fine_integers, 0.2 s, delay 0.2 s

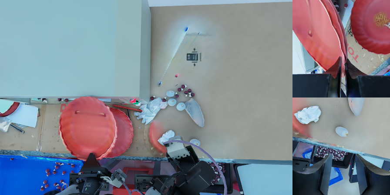R 175 -304 236, 55 -11 -83, 31 -89 32, 43. L 170 60 265, 82 -5 -57, -56 -25 -79, 5. Camera 299 -209 987, 13 9 -99, 0 -100 -9
17520,-30416,23605,27395,5880,7911,4277,17010,6046,26480,-18679,14948,-10271,465

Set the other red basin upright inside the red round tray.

17532,-30401,23606,27396,5881,7914,4374,14994,6298,14555,-18207,17182,-7071,0
